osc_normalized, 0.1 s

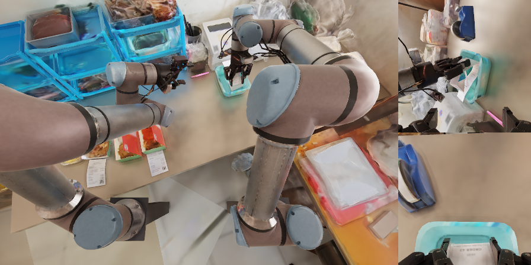R 632 -187 84, -34 -10 -94, -28 96 0, 56. L 586 54 203, 46 -74 -49, -26 41 -87, 87. Camera 81 16 777, 37 -1 -93, 0 -100 2

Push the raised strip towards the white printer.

[0.000, 0.000, 0.000, -0.001, 0.004, 0.001, -0.79, 0.000, 0.000, 0.000, 0.000, 0.000, 0.000, -1.00]
